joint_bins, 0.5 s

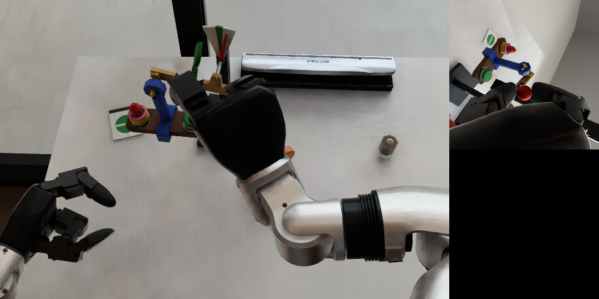R joints -67 -41 81 -26 -14 58 -52, 333 25 230, 69 55 -47, 24 45 86, 18, tips -12 65 124, -13 93 122, -48 37 56. L joints 7 59 -17 -10 -36 -9 2, 246 137 120, -1 -100 -1, 100 -1 9, 28, tips 23 67 122, 26 103 127, 51 42 48. Camera -3 -26 708, 50 2 -87, -2 -100 -4

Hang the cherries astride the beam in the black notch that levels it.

91 159 175 169 105 168 151 27 128 128 128 128 128 128 128 128 128 116 145 133 150 146 116 105 93 128 128 128 128 128 128 128 128 128
